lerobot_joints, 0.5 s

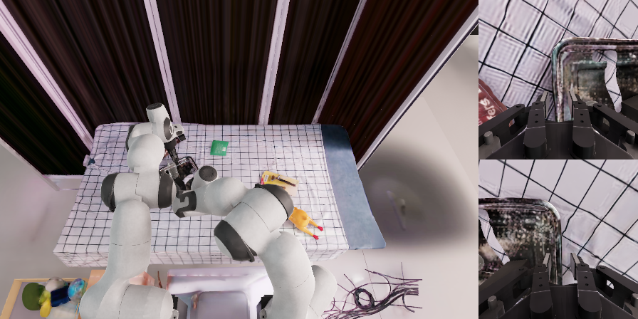R joints 44 28 -4 -126 33 167 23, 473 120 36, 14 24 -96, -84 -49 -24, 28. L joints -4 54 9 -72 -16 111 25, 690 246 34, -22 -14 -96, -84 -48 26, 28. Camera -90 -43 1237, 55 -3 -84, -1 -100 3
{"right_j1.pos": 44.4, "right_j2.pos": 28.3, "right_j3.pos": -4.0, "right_j4.pos": -126.1, "right_j5.pos": 33.1, "right_j6.pos": 167.2, "right_j7.pos": 23.2, "right_grip.pos": 33, "left_j1.pos": -4.3, "left_j2.pos": 53.9, "left_j3.pos": 9.3, "left_j4.pos": -72.4, "left_j5.pos": -16.1, "left_j6.pos": 111.5, "left_j7.pos": 24.8, "left_grip.pos": 33}

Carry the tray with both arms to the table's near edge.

{"right_j1.pos": 42.9, "right_j2.pos": 29.6, "right_j3.pos": -2.5, "right_j4.pos": -125.1, "right_j5.pos": 34.8, "right_j6.pos": 168.6, "right_j7.pos": 21.2, "right_grip.pos": 33, "left_j1.pos": -4.8, "left_j2.pos": 54.3, "left_j3.pos": 10.0, "left_j4.pos": -72.3, "left_j5.pos": -16.3, "left_j6.pos": 111.7, "left_j7.pos": 24.8, "left_grip.pos": 33}
